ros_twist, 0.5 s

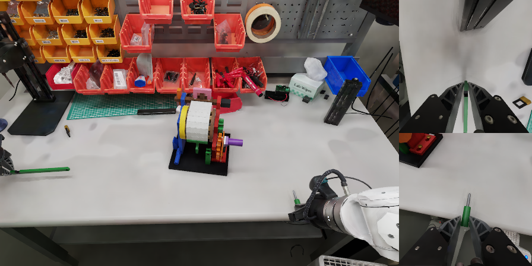R 393 -212 44, 47 16 -87, 32 -95 0, 15. L 425 653 52, 17 4 -98, 97 18 18, 8. Camera 85 38 672, 67 7 -74, 10 -99 0

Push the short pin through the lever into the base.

right_twist: {linear: {x: -0.001, y: 0.004, z: 0.001}, angular: {x: -0.01, y: 0.01, z: 0.01}}
right_gripper: {position: 0.000}
left_twist: {linear: {x: 0.000, y: 0.000, z: 0.000}, angular: {x: 0.00, y: 0.00, z: 0.00}}
left_gripper: {position: 0.000}
